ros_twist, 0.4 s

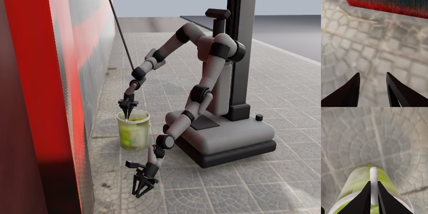R 502 -134 236, 14 5 -99, 85 -52 10, 9. L 636 374 108, 66 24 -71, 10 -97 -24, 35. Base. Camera 986 1393 876, -38 -86 -34, -91 41 0

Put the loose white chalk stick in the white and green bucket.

right_twist: {linear: {x: -0.076, y: -0.116, z: 0.024}, angular: {x: -0.04, y: 0.13, z: 0.31}}
right_gripper: {position: 0.000}
left_twist: {linear: {x: 0.000, y: 0.000, z: 0.000}, angular: {x: 0.00, y: 0.00, z: 0.00}}
left_gripper: {position: 0.034}
cmd_vel: {linear: {x: 0.000, y: 0.000}, angular: {z: 0.000}}
